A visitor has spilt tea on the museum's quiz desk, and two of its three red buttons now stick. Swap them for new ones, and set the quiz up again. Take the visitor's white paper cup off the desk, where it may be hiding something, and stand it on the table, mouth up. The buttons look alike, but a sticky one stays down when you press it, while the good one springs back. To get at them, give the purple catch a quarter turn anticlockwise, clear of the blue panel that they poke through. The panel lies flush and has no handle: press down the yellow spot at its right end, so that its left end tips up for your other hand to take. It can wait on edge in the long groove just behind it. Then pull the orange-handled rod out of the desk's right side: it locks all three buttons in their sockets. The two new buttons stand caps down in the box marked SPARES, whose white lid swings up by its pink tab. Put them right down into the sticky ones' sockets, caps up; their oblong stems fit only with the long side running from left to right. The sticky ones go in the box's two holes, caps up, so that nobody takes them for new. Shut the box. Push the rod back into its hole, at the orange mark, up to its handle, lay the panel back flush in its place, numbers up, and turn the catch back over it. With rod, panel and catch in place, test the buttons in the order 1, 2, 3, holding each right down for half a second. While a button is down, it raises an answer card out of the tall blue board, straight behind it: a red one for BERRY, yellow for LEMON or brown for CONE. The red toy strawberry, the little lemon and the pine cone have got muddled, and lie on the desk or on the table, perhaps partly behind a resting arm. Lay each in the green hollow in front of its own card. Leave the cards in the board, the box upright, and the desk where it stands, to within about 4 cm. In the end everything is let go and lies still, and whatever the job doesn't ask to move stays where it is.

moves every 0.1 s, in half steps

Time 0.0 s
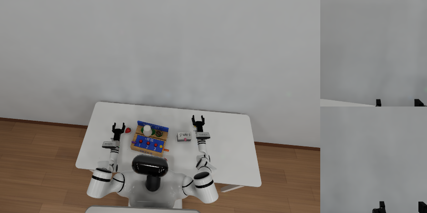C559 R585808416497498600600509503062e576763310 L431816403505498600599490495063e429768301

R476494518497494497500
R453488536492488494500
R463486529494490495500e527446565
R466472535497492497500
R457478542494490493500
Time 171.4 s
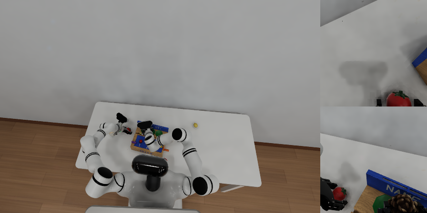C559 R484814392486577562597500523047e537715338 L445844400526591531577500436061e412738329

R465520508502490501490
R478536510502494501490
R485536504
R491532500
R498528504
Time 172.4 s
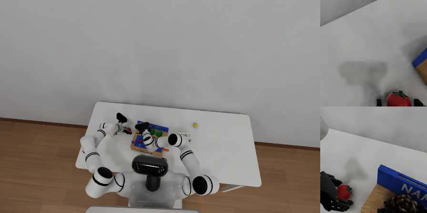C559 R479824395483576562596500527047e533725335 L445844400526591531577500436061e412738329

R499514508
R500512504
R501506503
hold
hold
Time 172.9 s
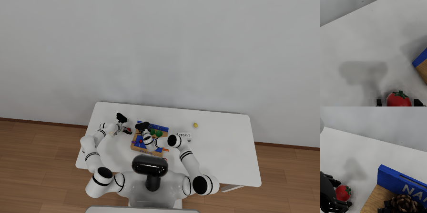C559 R479826396483577562596500527047e532727334 L445844400526591531577500436061e412738329

hold
R500502500500500500514 L500500500500500500468
R500502500500500500510 L500500500500500500468
R501502498501500498507 L500500500500500500479
L500500500500500500487
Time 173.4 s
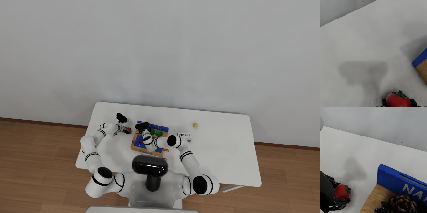C559 R479826396483577562596499527057e532727334 L445844400526591531577500436042e412738329

L500500500500500500487
L500500500500500500487
R502474490 L502470501
R507452479 L504438500
R519446487500500500500 L512426503501498503490
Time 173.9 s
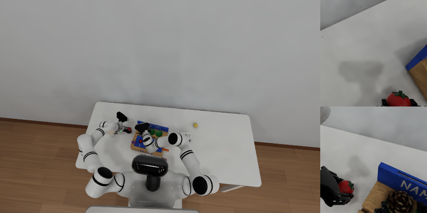C559 R480823392484577561596499527057e533723335 L447839399527591531577498437042e409734329

R532454497502504501500 L522430501499496502490
R538460500501506503500 L534434498499500502490
R548466500501508503500 L537440497499498502490
R565472507501512503500 L543446493497496501490
R575476510501514503500 L549446494497496501490
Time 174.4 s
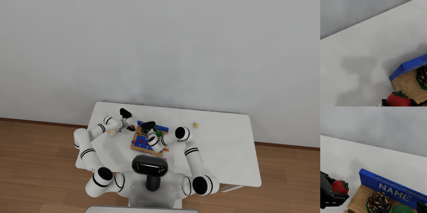C559 R492813392486577563598502520057e543714340 L458823396525592529581496442042e408721333

R551484508501510503500 L532462497
R549484507501508503500 L537470495500500500490e517466516
R559484505499510502500 L549472489499494502490
R576480511499514502500 L571458495
R551484508501510503500 L547470499502502501490
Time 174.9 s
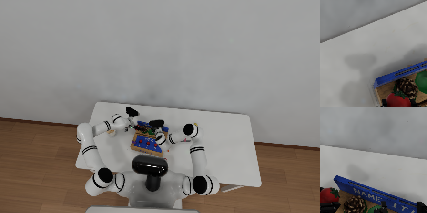C559 R506809393490576564599504511057e553709342 L470815394524593529583496444042e414713338

R552488506501508503500 L544484491502500501490
R560490503499510502500 L557490486502496501490
R577488509499512502500 L580484484502500501490
R551490508501508503500 L552490491
R552496506500508500500 L553496489502502501490
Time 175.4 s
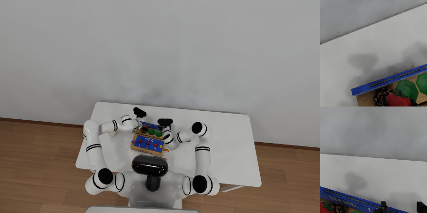C559 R519807394493576565600505504057e563707342 L482812391523592530585496447042e422712342

R560500503499506502500 L559500487504496502490
R576500506499508502500 L579498481
R555500505500508500500 L555498485504502502490
R552506506 L551502488
R560512503497502501500 L560506488503498503490
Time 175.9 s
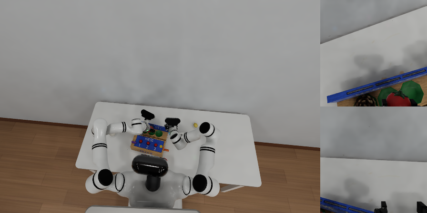C559 R532808396495576565600506500057e573706341 L496812388521592533587498450042e432713345

R582516504496506500500 L578506483504498502490
R550508505 L552504486e542520504
R547514504 L532518493e527528499
R555522505 L519534498
R581528506497502497500 L527542493500498500490
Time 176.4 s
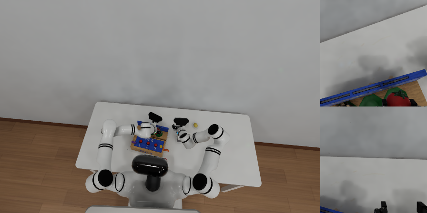C559 R547812397496577563600506499057e583707338 L507816387520591535587500451042e442718346

R551518504 L520526494
R546518505 L511528496
R552528506498498499500 L503534503
R574538505 L501544503
R547522504 L504528502
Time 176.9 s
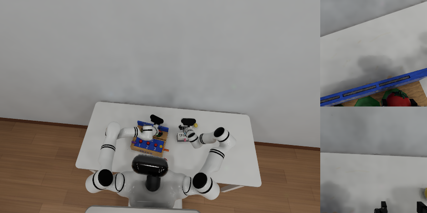C559 R560818398497578562600504499057e591710334 L509824387520591536587500451042e446724345

R546526501499498497500 L504518502
R550534505497494497500 L505516504
R573542505 L503520503e506526492
R545524503 L502514501e503522493
R544526500496500498500 L499508497
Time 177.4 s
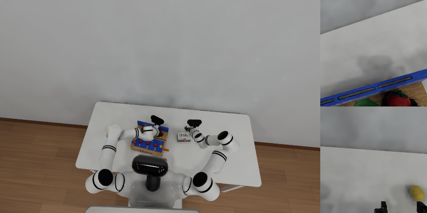C559 R571825399498579561600502501057e596714331 L510827388521591535587499451042e447728344

R547530504496496498500
R557534504497498497500
R542530499
R529524500498498499500
R525520498
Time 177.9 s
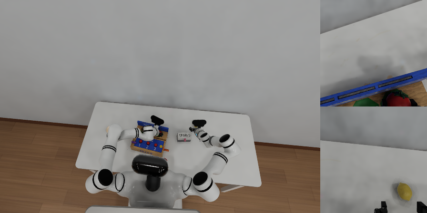C559 R581831400497580559600500504057e599718328 L510827388521591535587499451042e447728344

R522516499
R516514499498498499500
R514512498
R512510499
R512512499
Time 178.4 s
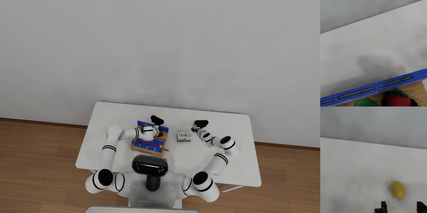C559 R586834401497581559600500505057e600721327 L510827388520591535587500451042e447728343

R511512501
R510510498
R505506498
hold
hold
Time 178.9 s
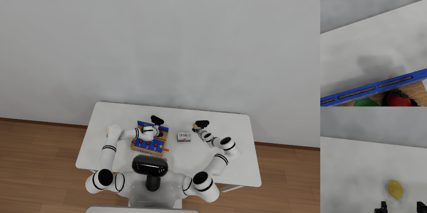C559 R588835401497581559600500505057e601722326 L510827388520591535587500451042e447728343

hold
R498500499500498500495 L500500500500500500514
R498500499500498500495 L500500500500500500510
R501500498 L500500500500500500507
hold
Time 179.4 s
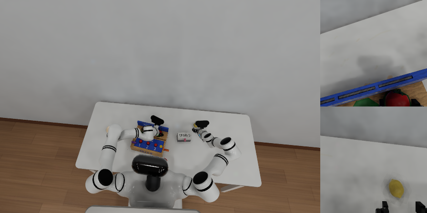C559 R587836401496581559600500506053e600723326 L510827388520591535587500451052e447728344

hold
hold
R500502515501510498500 L496476494
R498506528500518500500 L492452488
R485510542500520500500 L472440494
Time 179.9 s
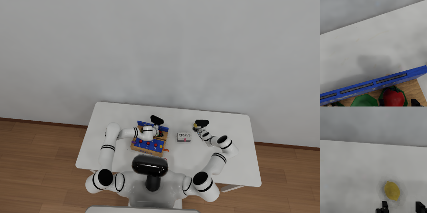C559 R589837403503581558600499497053e596723329 L509822385521591535587499451052e444725344

R483514547500522500500 L452442498
R480516539502512501500 L431458506
R477516531 L423474509
R490522517 L419482509
R495524515 L420482507
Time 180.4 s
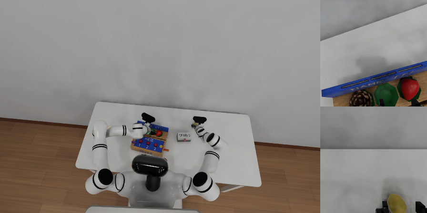C559 R588840411508581558599499489053e586727334 L495814385521591535587499450052e430718344

R493524515 L420482507
R494526513 L420482507
R492516507 L449488505
R491508500 L449488505
R494504499 L442486502
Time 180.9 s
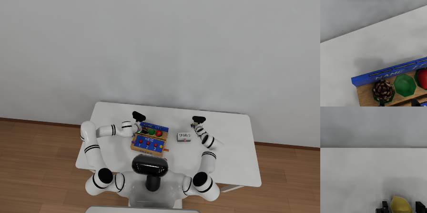C559 R587844413507581558599499489053e580733334 L480811386521591535587499450052e417713340

L421484506e441486466
L449488505e462494478
L449492501
L441488499
L421484506
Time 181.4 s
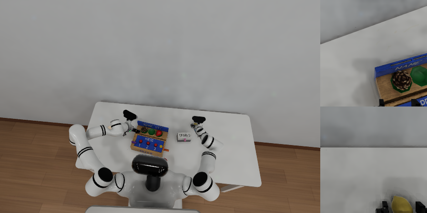C559 R587845413507581558599499489053e580733334 L464808387521591535586500450052e405709333

L449488505
L450488504
L446486504
L432486504
L447488505
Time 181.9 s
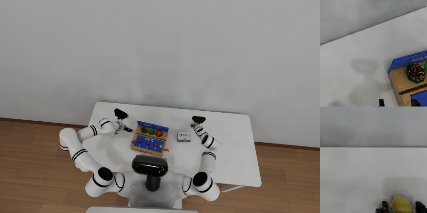C559 R587845413507581558599499489053e580733334 L452805387521591535586500450052e399704326

L459490503
L466492502
L470492504
L477494503
L481494502
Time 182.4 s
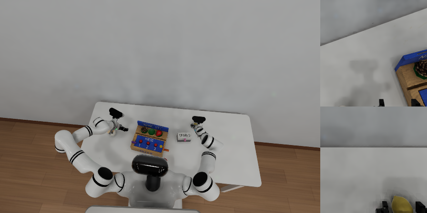C559 R587845413507581558599499489053e580733334 L444803388521591535587500450052e395702322

L482494501
L483494503
L483496503
L486496502
L491498500
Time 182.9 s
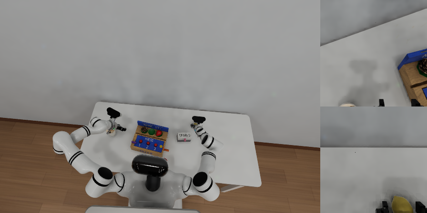C559 R587845413507581558599499489053e580733334 L441803388520591535587499451052e394702321

L496498500
hold
hold
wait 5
R501500498500502500468
R501500498500502500468
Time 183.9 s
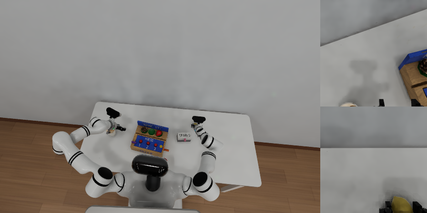C559 R587845413507581558599499489037e580733334 L440802388520591535587500451052e394701320

R501500498500500500478
R502500501500500500488
R503500499500500500489
R503500499500500500489
R499472497
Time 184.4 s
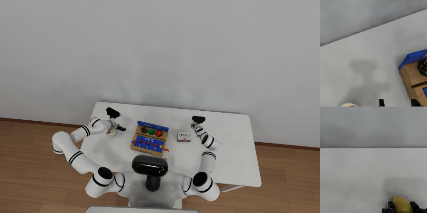C559 R587845413507581558599500489032e580733334 L440802388520591535587500451052e394701320

R499442497
R471422491504502500490
R446426478508504501490
R431450464505502504490
R444462468505502502490
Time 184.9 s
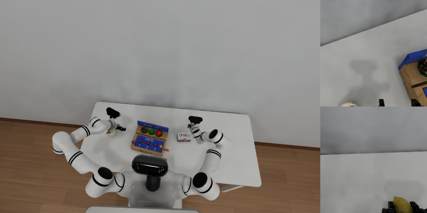C559 R577832407507580559599502487032e587718336 L440802388520591535587500451052e394701320

R443468470
R462482483
R459480484504502502490
R452476476505504502490
R430474466505500504490
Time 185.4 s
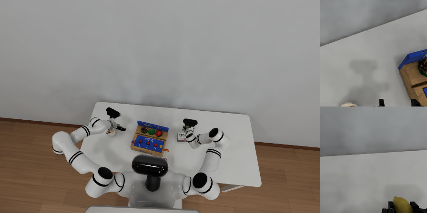C559 R565825400507578562599504484032e586716337 L440802388520591535587500451052e394701320

R456484480
R454484479
R446478473504502502490
R425476466505500504490e477512507
R453486478e488512503
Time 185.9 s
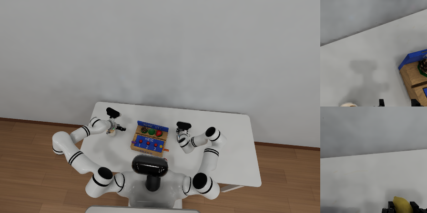C559 R552820393506576565598506483032e581716338 L440802388520591535587500451052e394701320

R457488478
R447482476502502501490
R421478471505498504490
R448488479
R452490480
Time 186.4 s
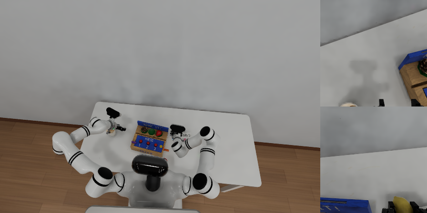C559 R541817388506575566598507483032e574718340 L440802388520591535587500451052e394701320

R440484482
R419480476501496503490
R447490482
R449492488500496500490
R439490490501496498490
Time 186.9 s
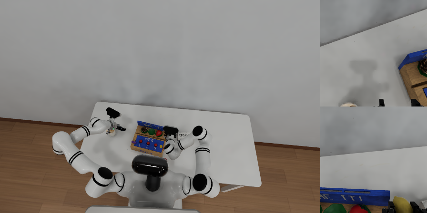C559 R528813384506575566598507483032e564719342 L440802388520591535587500451052e394701320

R416486491503492499490
R447494491
R447498500499492497490
R439500509498490495490
R416498510497488497490
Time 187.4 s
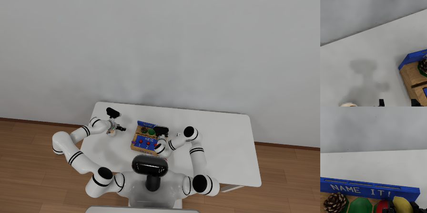C559 R515812384504574567599505489032e553719342 L440802388520591535587500451052e394701320

R448500503498494499490
R448504507498492499490
R440510517498488495490
R423510520498488495490
R441528515497490497490
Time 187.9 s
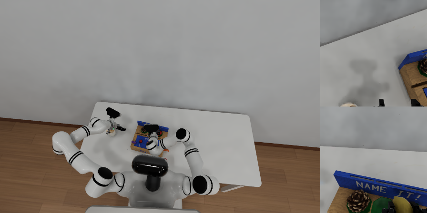C559 R499814388501576565600500499032e542721339 L440802388520591535587500451052e394701320

R456540511498494499490
R475538506498496499490
R487536500
R497532503
R498530504
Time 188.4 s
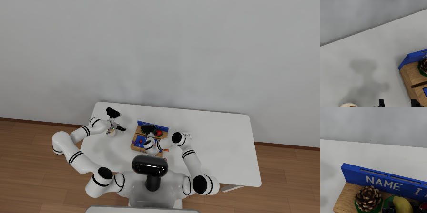C559 R494822390500576564600499501032e538726336 L440802388520591535587500451052e394701320

R497524503
R497520501
R498512499
R499510502e491498496
R499510506e489500495
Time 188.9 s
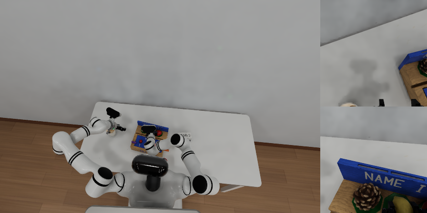C559 R495827391500577564600499501032e536729335 L440802388520591535587500451052e394701320

R493510510
R494510508
R497508503
R500504500
hold
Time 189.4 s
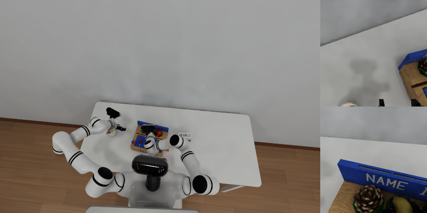C559 R494828392499576564600500501031e535730334 L440802388520591535587500451052e394701320

hold
R499502497498500499514
R499502497498500499510
R497500501500500500507
hold
